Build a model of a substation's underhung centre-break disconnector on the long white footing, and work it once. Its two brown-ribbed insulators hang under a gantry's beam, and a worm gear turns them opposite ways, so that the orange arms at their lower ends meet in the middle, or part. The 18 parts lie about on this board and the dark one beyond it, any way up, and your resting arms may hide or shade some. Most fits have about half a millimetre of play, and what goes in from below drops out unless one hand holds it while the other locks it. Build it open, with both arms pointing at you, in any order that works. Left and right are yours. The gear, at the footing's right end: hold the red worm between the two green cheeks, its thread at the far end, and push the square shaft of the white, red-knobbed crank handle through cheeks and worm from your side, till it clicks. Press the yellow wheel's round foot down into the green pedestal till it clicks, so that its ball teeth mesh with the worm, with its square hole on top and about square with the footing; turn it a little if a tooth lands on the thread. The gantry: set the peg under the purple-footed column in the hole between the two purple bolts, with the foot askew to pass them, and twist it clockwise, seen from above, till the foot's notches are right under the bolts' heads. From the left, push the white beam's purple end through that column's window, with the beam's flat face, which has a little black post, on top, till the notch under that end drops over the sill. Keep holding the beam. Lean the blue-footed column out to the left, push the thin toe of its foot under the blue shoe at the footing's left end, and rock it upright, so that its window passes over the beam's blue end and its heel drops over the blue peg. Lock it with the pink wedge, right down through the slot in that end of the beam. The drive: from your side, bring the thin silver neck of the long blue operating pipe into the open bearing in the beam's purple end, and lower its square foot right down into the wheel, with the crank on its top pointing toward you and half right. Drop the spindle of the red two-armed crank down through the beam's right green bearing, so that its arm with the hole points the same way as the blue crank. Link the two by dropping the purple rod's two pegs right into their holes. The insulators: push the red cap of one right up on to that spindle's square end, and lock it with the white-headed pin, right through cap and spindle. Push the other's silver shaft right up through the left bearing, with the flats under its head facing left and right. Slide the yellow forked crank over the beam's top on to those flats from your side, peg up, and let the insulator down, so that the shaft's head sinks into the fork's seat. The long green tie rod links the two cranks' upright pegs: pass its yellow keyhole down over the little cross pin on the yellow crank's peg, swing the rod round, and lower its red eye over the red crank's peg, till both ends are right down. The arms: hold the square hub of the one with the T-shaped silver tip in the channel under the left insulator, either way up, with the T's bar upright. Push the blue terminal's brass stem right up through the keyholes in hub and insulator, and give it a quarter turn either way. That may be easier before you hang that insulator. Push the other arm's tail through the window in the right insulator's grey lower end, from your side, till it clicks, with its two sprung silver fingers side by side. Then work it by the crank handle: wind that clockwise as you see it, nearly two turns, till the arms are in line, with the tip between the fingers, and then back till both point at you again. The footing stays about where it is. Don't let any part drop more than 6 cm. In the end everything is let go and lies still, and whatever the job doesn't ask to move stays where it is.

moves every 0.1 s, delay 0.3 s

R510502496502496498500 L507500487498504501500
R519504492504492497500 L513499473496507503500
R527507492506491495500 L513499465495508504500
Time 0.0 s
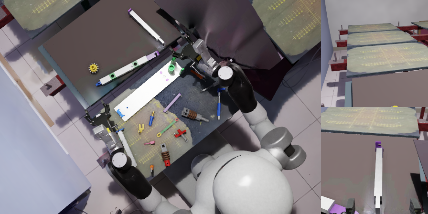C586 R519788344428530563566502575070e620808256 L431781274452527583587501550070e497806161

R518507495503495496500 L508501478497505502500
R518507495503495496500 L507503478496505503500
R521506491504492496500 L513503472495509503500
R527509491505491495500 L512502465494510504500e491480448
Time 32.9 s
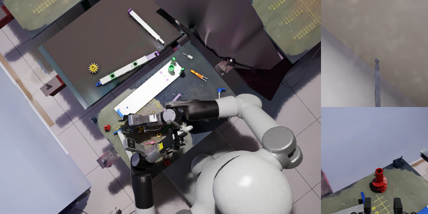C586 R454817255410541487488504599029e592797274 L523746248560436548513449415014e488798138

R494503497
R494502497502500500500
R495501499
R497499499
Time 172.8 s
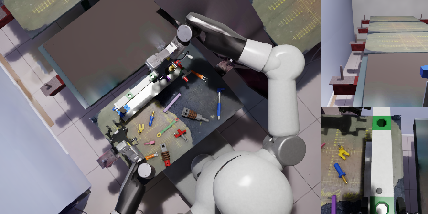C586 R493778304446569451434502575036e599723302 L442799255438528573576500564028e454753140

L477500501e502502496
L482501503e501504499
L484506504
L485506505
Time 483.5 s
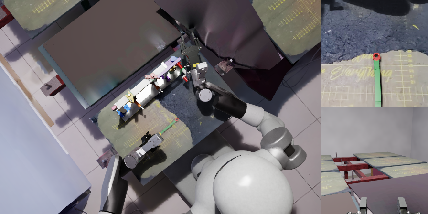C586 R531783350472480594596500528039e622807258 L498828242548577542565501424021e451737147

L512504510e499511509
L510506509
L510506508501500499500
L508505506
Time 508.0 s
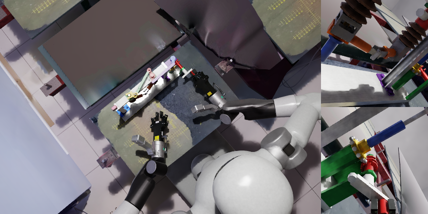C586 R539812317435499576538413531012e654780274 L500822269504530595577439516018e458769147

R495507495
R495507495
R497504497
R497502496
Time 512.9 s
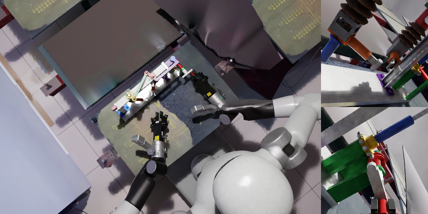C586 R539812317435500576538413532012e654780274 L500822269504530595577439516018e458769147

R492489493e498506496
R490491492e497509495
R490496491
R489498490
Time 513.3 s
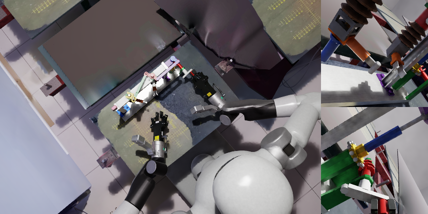C586 R537807315435499576538413532012e654780274 L500822269504530595577439516018e458769147

R488502489
R488505490
R490509491
R492511493
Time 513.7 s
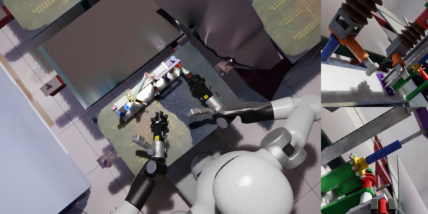C586 R533806312435499576538413531012e651784272 L500822269504530595577439516018e458769147

R495513495
R497515497
R499515499
R501514501
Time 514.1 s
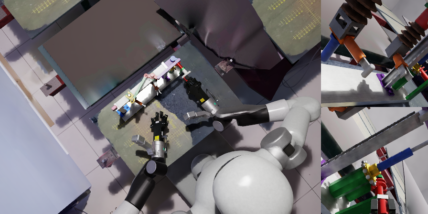C586 R530810309435499576539413532012e648788271 L500822269504530595577439516018e458769147

R503511502
R503507502
R503506502
R504507503
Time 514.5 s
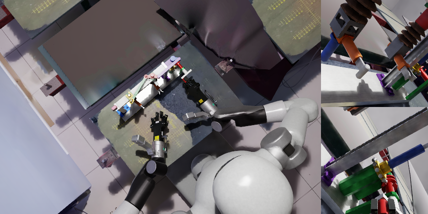C586 R530814309435499576539414532012e647790270 L500822269504530595577439516018e458769147

R506508504
R506508504
R505506504
R503503502
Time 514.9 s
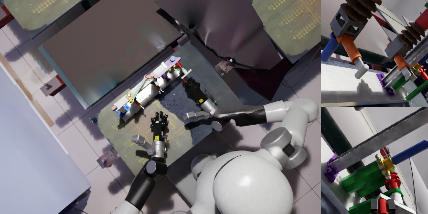C586 R530816310435499576539414532012e648790270 L500822269504530595577439516018e458769147

R503502502
R502501501
R502501501
R502501501
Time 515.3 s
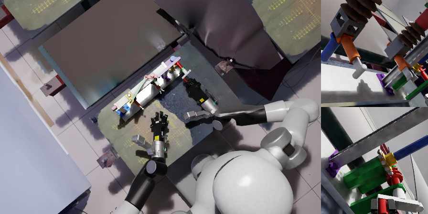C586 R531817310435499576538413532012e648790270 L500822269504530595577439516018e458769147

R502501501
hold
hold
hold
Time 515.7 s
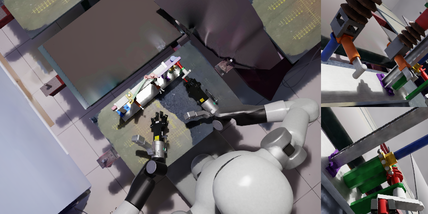C586 R531817310435499576538413532012e648790270 L500822269504530595577439516018e458769147

hold
hold
hold
R500500500500500500515
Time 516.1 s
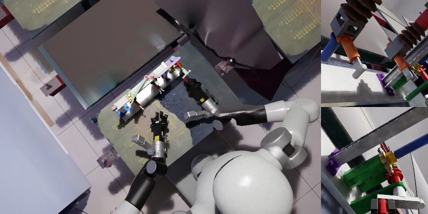C586 R532818311435499576538413532012e648789270 L500822269504530595577439516018e458769147

R500500500500500500515
R499500500499500500512
hold
hold
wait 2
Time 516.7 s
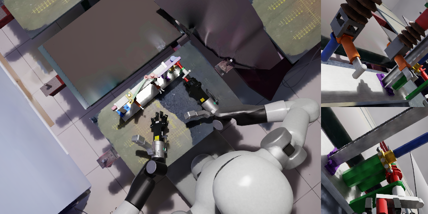C586 R532817311435499576539414532026e649789270 L500822269504530595577439516018e458769147

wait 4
R507500492
R513500484
R511502487
R510503489
R511501489
R510502488
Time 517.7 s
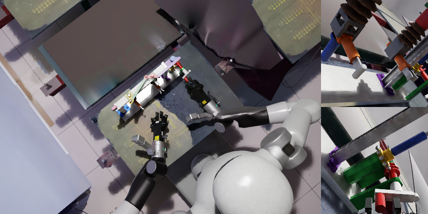C586 R535817307435500576539414533026e651788269 L500822269504530595577439516018e458769147

R508501490
R507501492
R506501493
R506501493
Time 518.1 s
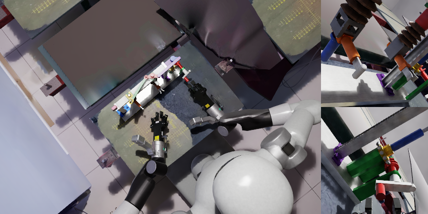C586 R538817303435500576539414533026e653787268 L500822269504530595577439516018e458769147

R506501493
R505501494e506500491
R504501496e505501491
R503502498
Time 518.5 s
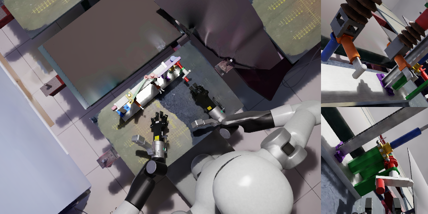C586 R540817300435500576539414533026e655787266 L500822269504530595577439516018e458769147

hold
hold
hold
hold
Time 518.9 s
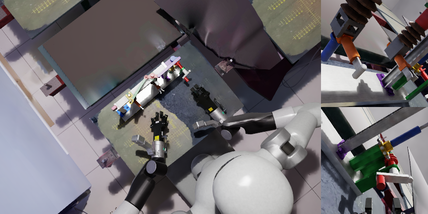C586 R542818300435500576538414533026e656787265 L500822269504530595577439516018e458769147

hold
hold
hold
hold
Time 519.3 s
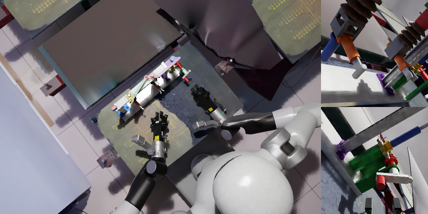C586 R541818299435500576538414533026e656787265 L500822269504530595577439516018e458769147

hold
hold
hold
hold
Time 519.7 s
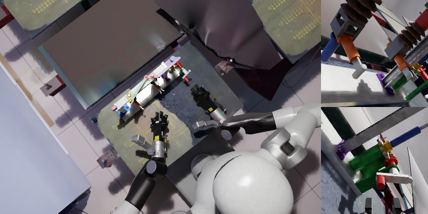C586 R541818299435500576538414533026e656787265 L500822269504530595577439516018e458769147

hold
hold
hold
hold
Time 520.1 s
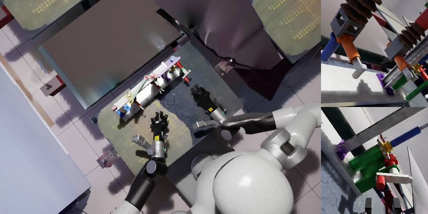C586 R541818299435500576538414533026e656787265 L500822269504530595577439516018e458769147

done
